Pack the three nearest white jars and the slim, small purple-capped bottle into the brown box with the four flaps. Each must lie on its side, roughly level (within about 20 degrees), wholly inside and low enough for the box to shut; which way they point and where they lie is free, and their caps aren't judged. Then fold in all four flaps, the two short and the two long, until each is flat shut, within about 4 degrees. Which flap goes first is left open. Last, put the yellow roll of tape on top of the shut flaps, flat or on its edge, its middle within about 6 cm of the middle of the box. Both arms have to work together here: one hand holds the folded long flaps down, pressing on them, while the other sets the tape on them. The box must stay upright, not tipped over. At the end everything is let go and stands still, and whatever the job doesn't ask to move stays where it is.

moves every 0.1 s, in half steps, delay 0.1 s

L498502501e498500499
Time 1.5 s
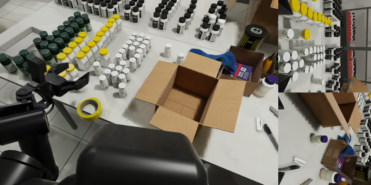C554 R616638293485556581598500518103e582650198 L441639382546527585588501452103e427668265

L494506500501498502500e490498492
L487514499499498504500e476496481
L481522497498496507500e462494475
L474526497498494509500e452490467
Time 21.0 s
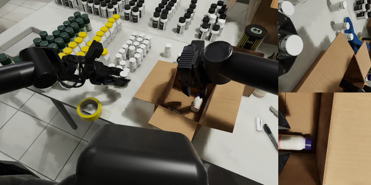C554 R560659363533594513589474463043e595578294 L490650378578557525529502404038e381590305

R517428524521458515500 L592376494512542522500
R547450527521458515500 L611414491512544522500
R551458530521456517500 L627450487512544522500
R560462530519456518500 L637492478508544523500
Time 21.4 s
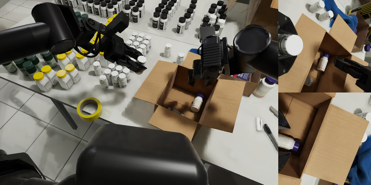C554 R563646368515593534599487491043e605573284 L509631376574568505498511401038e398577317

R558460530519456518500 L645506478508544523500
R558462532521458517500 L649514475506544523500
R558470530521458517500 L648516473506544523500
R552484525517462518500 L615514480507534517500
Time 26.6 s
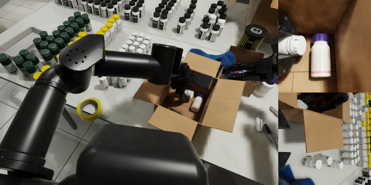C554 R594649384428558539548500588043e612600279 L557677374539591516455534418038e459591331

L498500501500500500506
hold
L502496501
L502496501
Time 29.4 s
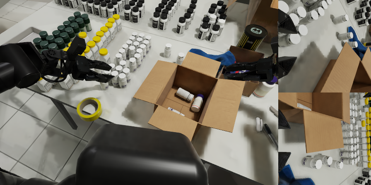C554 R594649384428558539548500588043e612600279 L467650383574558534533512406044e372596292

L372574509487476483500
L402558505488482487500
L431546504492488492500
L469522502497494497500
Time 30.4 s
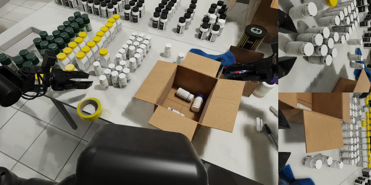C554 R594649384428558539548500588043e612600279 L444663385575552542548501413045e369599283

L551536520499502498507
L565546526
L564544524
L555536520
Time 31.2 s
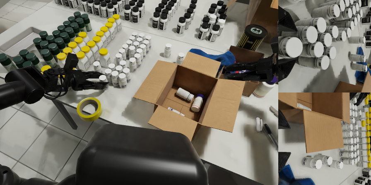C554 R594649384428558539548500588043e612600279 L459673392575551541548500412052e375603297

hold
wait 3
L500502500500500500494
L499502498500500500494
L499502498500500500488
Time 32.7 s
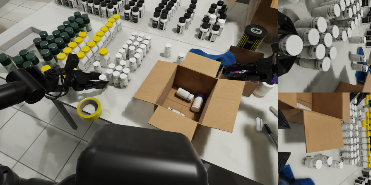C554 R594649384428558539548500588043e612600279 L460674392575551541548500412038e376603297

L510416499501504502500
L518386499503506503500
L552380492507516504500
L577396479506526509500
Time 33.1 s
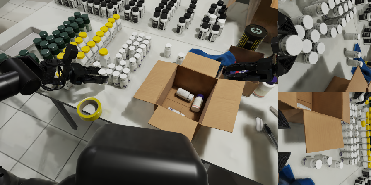C554 R594649384428558539548500588043e612600279 L463660391575554537545500411038e375599296

L601412467506534515500
L613414466507538517500
L616416463506540515500
L614418463506540515500
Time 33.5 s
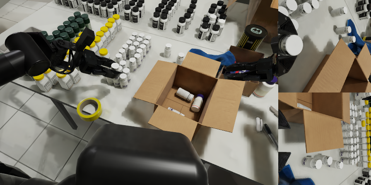C554 R594649384428558539548500588043e612600279 L481645383576562520523504403038e380593304

L613422466507538517500
L615424465507538517500
L618444462507538517500
L620466460505538517500
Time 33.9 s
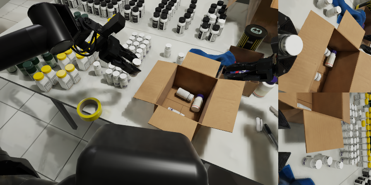C554 R594649384428558539548500588043e612600279 L503633375571571501495507400038e395584318

L624490454503538518500e620450553
L626504454505538517500e630456546
L623508455505536517500
L623508455503536518500
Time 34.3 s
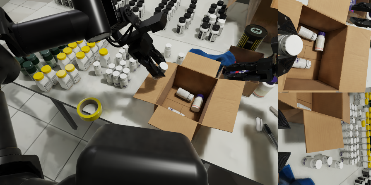C554 R594649384428558539548500588043e612600279 L527631366560579485468506405038e418576328

L594506465502528514500
L568506476502518508500
L530502494503508503500
L510502497
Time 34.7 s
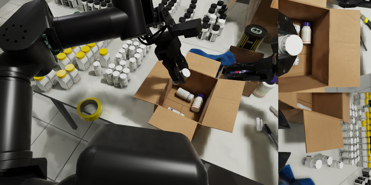C554 R594649384428558539548500588043e612600279 L543632360550584477452504412038e438574331

hold
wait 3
L501520504506498507508
L501542504511498511500
L501586498519500524500
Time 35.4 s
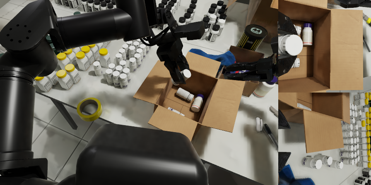C554 R594649384428558539548500588043e612600279 L544635361547586480452505412038e441574331

L500618500525498533500
L501630496525500531500
L499630496519502526500
L498612499510500516500
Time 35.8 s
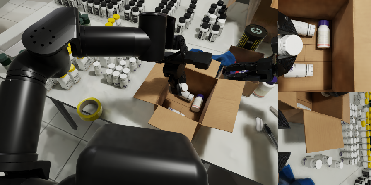C554 R594649384428558539548500588043e612600279 L544654362532595495453511413038e449575331

L502592499505500509500
L508562500501500502500
L516544491497500497500e507544504
L524530487496500493500e501542504
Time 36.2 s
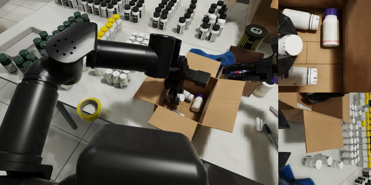C554 R594649384428558539548500588043e612600279 L545673363525597500452513413038e456583331

L526524483494500491500
L520516489494502493500
L512512493
L507508496
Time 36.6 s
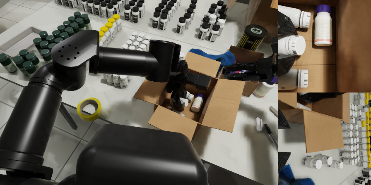C554 R594649384428558539548500588043e612600279 L549677361530595497452512413038e456589332

L503504497e498512501
Le494510502
L501500496
L501500496
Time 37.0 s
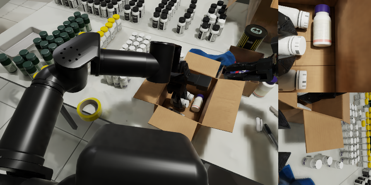C554 R594649384428558539548500588043e612600279 L549678361530595497451512413038e456590332

hold
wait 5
L500500500499500498514
L500500500499500498506
hold
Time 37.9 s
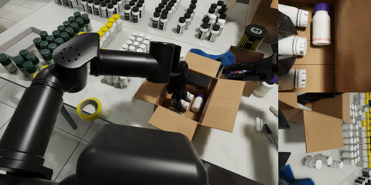C554 R594649384428558539548500588043e612600279 L549678360530595496451512413043e456591332

hold
hold
hold
L498484501
L496468501
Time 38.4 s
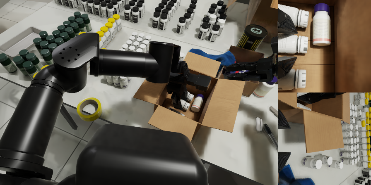C554 R594649384428558539548500588043e612600279 L549677360530595496451512413044e455590332

L493428504499498498500
L489396505499496496500
L485374504499492490500
L477370500499490488500
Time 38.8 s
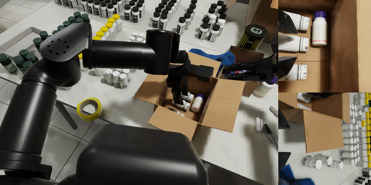C554 R594649384428558539548500588043e612600279 L548663359532594495453511412044e451584332

L449392478495488483500
L426414456494484479500
L403438439492482477500
L398444428491482475500
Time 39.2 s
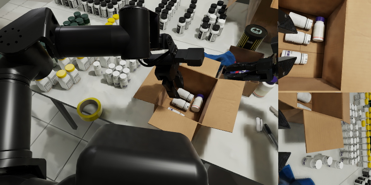C554 R594649384428558539548500588043e612600279 L537644352545589494464512408044e431577330

L392450427489482474500
L392452427489482474500
L392454429489480476500
L392454429489480476500
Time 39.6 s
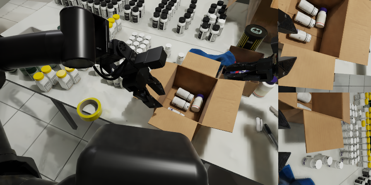C554 R594649384428558539548500588043e612600279 L517633335561579494477510403044e400582320

L412480443491480475500
L428510457491478475500
L464568472487480476500
L491610490486480477500
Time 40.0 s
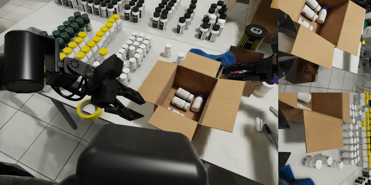C554 R594649384428558539548500588043e612600279 L503630325575566499492508401044e378589300

L498612486484486486500
L498586484485490492500
L500544492493494496500
L498520494
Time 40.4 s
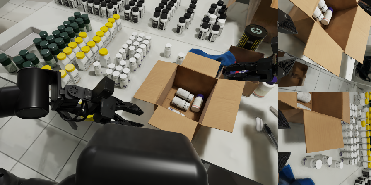C554 R594649384428558539548500588043e612600279 L503647324582557502501501400044e372596292

hold
hold
hold
R489506507500500500460 L512508499500500500460
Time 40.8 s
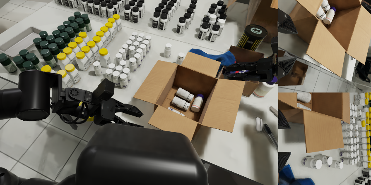C554 R594649384428558539548500588043e612600279 L503648323582557502502500400044e372597292

R478510512500500500460 L525512500500500500460
R453514525500500500467 L551514497498502501465
R435512536500500500486 L572514499498502501485
R435478530 L567480497
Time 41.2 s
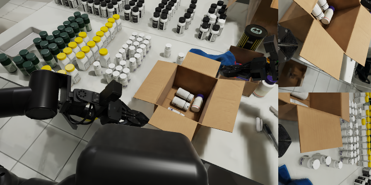C554 R588651388429558540549500587000e611600280 L510650324582557503503500400001e376598299

R454446521 L550448495
R470410496 L540414525
R474398472 L533404545
R468412440e550478424 L538418573506500498500
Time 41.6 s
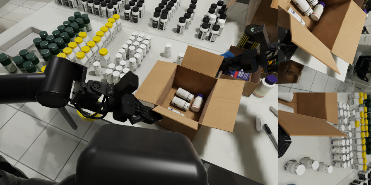C554 R579641389429558539548501588000e612596279 L519640325581558500502498400000e385596310

R457436423e549492412 L546440587
R449482410 L551484592
R451516408 L553514591
R460548422 L541548570
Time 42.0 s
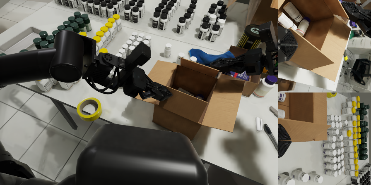C554 R570632375429558540549499587000e620593264 L528632342582557502502501400000e394592318

R472560441 L530564550
R482554463 L517556524
R492540479 L509540512
R498518492 L503518503e505498503
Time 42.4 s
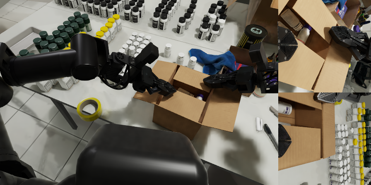C554 R565641365428558539548500588000e623595255 L533641351582557502502500400000e401595323

R501508496 L501508502e500492500
R501508498
R501508498 L499502502
R501508498 L499502502
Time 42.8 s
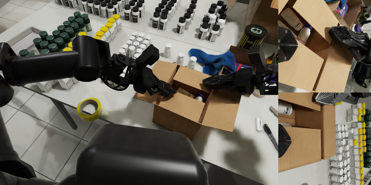C554 R565642365428557540548499588000e624596254 L534642351582557501501500400000e402595323

R501506498
R501506498
R501506498
R501506498
R501506498
R501506498
R501506498
R501506498
R501506498
R501506498
R507482480500508500500 L477480516500508500540
R514460461500516500500 L457458532500518500540
R528434441500524500500 L424452564502522499539
R532410434504528501500 L404460575503526497520
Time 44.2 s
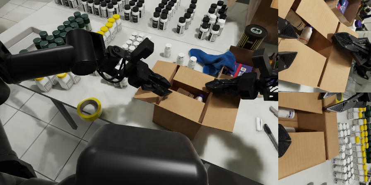C554 R567640358432559544555502583000e625594245 L528639354581558492491499400031e400593322

R550428423508530498500 L388486586502524499509
R562454415508530498500 L386502584502522499500
R569474409504532499500 L404542573502518499500
R571476409504532499500 L419578561500516500500
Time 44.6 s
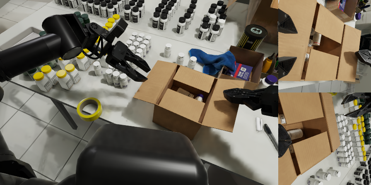C554 R578632341443558558572501569000e624591220 L506637369579558477472501404045e398594321

R562500415504528499500e449476371 L456604530496512501500
R556526421504524499500e440472385 L487608514
R531562444500516500500 L536572478
R514580474500508500500 L568536459
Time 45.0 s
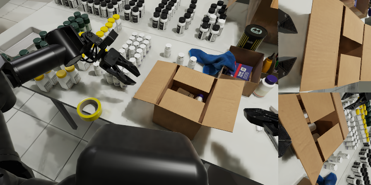C554 R590635325455558568584500555000e615588198 L499655376577558473467500406045e402601323

R470560506 L564466466
R443536528 L536424486
R428488534502500499500 L536394503
R432462526500502500500 L548386500505502497500
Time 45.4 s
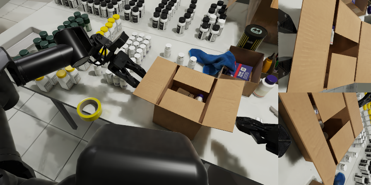C554 R584647326458559569586501552000e616588198 L508650371576558472467498406045e404599324

R438426525501504496500 L571402485505504497500e531446516
R439414520498506494500e518486537 L587418479e543450520
R429418527500506492500e526488559 L599450467
R419440530498508492500 L607468465
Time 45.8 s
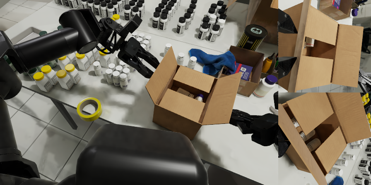C554 R572637329463563569589503546000e619588206 L521634369577558472467499406045e410591327

R407466531498506494500 L606504463
R405480534498504494500 L601530467
R404504528497504495500 L570550475
R406518529497504497500 L545556482
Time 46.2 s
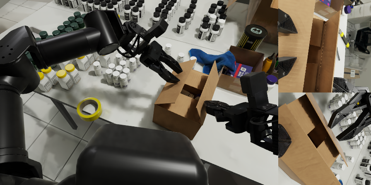C554 R556634335471567568592500539000e625589227 L541636364577558472466501406045e421590331

R417532524496504499500 L514534496
R429540519496504501500 L498510499
R454528512 L457478509500496500500
R471516508e494526533 L419462515501492504500
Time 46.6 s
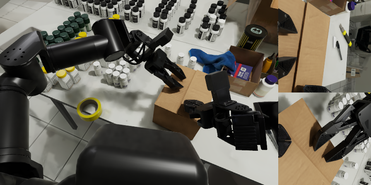C554 R541641339475570567594500535000e625595247 L542642363576558472466499406045e423593331

R489500507e496516516 L386478514502484508500
R495498503 L373504505503478510500
L361524500501476512500
L361524500501478510500
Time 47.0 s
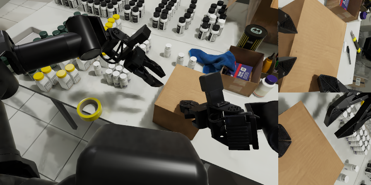C554 R539642340475569568594500535000e624598250 L520642365575563481478498403045e405590325

L363522499501478510500
L363524499501476512500e411492424
L365522499501476512500e419494420
L364520501503476512500
